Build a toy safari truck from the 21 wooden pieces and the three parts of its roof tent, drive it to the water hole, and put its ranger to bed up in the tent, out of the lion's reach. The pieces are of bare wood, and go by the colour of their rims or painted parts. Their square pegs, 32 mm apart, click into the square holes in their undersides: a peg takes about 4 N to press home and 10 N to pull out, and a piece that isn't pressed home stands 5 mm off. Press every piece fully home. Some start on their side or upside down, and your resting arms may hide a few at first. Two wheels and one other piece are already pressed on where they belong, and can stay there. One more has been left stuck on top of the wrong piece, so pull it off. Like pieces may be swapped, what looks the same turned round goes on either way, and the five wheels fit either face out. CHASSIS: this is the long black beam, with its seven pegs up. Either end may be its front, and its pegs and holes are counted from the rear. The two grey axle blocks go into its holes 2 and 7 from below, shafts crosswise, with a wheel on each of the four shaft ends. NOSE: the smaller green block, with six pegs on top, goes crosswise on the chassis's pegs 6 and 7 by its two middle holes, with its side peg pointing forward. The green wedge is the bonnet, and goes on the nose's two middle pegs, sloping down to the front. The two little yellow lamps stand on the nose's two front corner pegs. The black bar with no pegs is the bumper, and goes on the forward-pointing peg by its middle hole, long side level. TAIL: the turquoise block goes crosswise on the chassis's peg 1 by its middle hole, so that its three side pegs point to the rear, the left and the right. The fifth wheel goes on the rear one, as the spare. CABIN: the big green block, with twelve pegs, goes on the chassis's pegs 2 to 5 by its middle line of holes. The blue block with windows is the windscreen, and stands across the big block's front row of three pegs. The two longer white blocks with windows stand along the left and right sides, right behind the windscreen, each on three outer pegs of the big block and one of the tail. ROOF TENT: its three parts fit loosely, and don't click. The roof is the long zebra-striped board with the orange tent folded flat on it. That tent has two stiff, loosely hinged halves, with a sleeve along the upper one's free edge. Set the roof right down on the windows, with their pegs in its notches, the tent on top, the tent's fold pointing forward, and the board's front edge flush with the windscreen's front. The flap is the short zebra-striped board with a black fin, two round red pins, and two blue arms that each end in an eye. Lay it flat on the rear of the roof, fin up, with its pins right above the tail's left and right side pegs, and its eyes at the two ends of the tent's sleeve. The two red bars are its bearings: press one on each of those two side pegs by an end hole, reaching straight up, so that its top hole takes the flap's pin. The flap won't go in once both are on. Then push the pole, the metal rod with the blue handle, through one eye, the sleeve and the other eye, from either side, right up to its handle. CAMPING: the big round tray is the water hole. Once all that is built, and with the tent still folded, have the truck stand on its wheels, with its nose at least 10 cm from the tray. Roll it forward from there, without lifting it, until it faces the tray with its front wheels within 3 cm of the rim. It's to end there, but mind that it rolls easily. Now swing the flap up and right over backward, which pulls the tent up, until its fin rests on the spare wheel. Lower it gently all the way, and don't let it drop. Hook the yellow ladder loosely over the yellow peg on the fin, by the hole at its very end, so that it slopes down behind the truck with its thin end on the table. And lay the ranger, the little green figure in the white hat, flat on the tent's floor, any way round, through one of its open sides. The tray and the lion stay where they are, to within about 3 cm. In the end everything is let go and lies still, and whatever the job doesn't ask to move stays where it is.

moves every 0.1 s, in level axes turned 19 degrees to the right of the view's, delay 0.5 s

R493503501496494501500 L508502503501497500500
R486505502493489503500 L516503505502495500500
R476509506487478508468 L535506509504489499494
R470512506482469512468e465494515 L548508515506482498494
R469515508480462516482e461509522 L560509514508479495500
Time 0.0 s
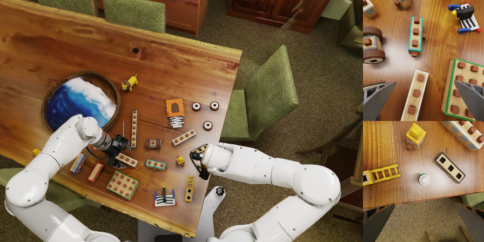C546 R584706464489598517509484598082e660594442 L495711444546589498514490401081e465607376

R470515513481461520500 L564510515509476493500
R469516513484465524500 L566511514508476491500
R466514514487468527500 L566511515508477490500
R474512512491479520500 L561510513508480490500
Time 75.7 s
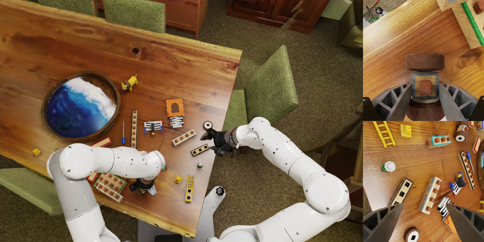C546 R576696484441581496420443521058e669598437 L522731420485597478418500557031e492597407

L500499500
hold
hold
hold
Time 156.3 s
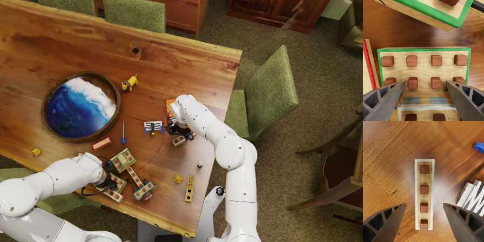C546 R547722497500600499426500567050e604613454 L480728412501600500598499480047e469588368

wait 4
L501493500
L501485500
L501470501500501500490
L501459500500502500490
L506447504501504500490
L511439505500506501490e533458484
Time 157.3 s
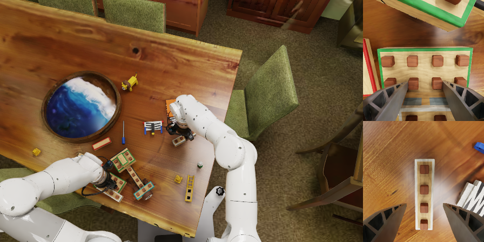C546 R547722497500600499426500567050e604613454 L480727412501600500598499480045e470586367

L518438510500508501490e542455492
L522441510499509502490
L533448515500512501490
L540452520500514501490e543472504
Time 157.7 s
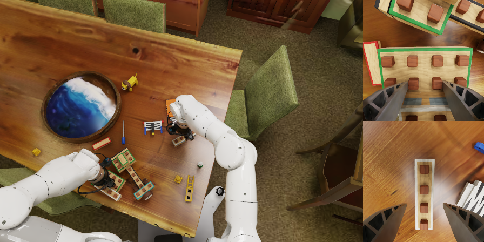C546 R547722497500600499426500567050e604613454 L481710412502600500597499477045e476577361

L544480522500516501490e544477526
L544505526500517502490
L530534514498512501490
L514550510500508501490e505512548
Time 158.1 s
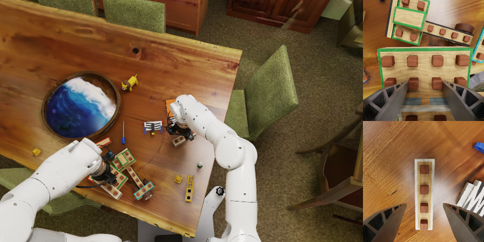C546 R547722497500600499426500567050e604613454 L495684418501600499592499462045e491562360

L502544501499503501490e502513537
L498531498
L497520501
L497514502
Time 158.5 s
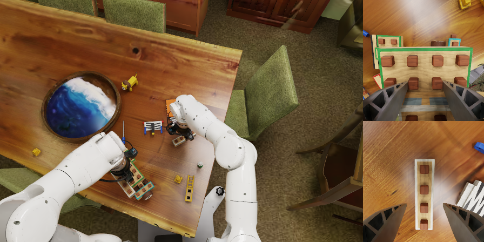C546 R547722497500600499426500567050e604613454 L509687426500600500583500445045e500559369

L497507502
L498502501
L498499501
hold
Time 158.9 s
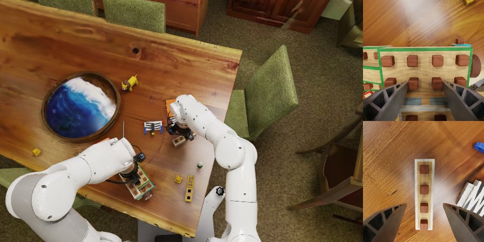C546 R547722497500600499426500567050e604613454 L510702426499600499582500442045e500563381

hold
hold
hold
L497501503500499499490
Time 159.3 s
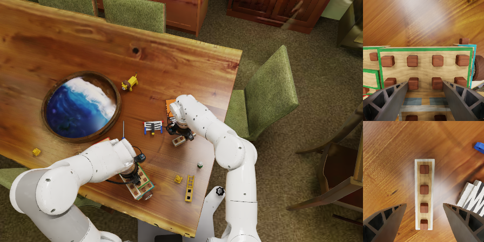C546 R547722497500600499426500567050e604613454 L509703427499600499582500443045e500565383

L496503504501499498490
L497503503
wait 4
L500502500
L500503500
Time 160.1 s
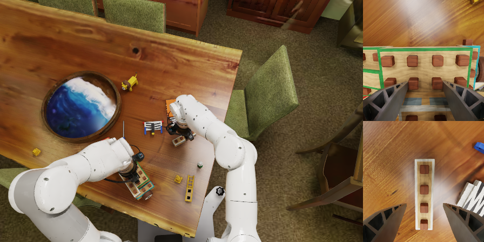C546 R547722497500600499426500567050e604613454 L508704428501600499582499443045e499565383

L499502500
L499502501
L500502501
L500502500
hold
L500503500
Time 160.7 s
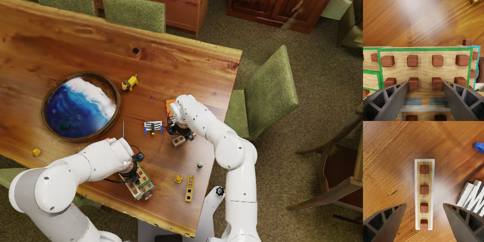C546 R547722497500600499426500567050e604613454 L508705428501600499582499443045e498566384

L500504500
L500502500
L500502501
L500503501
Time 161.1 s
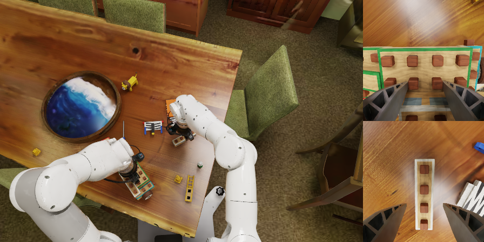C546 R547722497500600499426500567050e604613454 L508706428501600499582499443045e498566384

L500503500
L500503500
L500503500
L500503500
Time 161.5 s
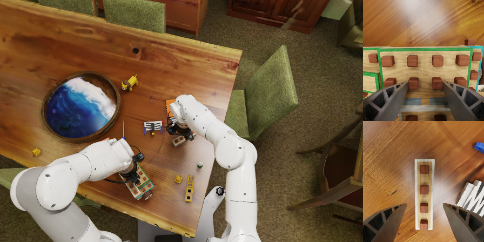C546 R547722497500600499426500567050e604613454 L508707428501600499582499443045e498567385

L500503500
L500503500
L500503500
L500502500
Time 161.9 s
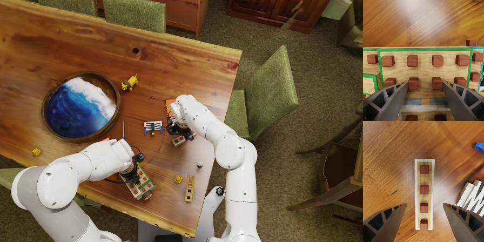C546 R547722497500600499426500567050e604613454 L508708428501600500582499443045e498568386

hold
hold
hold
hold
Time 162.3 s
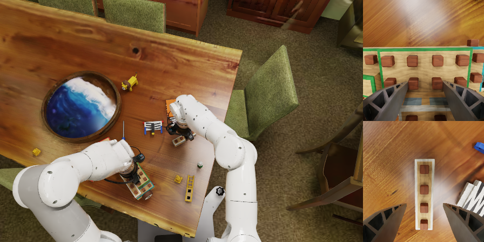C546 R547722497500600499426500567050e604613454 L508709428501600499582499443045e497568387

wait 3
L500502500
L500503500
L500504500
L500505501
L500503500
hold
hold
